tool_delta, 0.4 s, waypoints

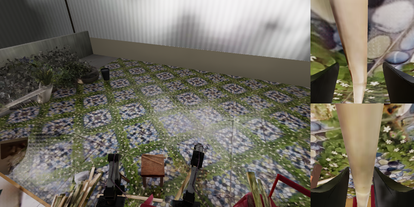R 407 1453 958, -1 100 -3, 83 0 -56, 38. L -326 1628 747, 0 100 1, 6 -1 100, 70. Camera 1649, 0 57 82, 100 0 0

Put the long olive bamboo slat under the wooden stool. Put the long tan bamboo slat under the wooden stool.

R500500500500500500462 L499489511503500499501
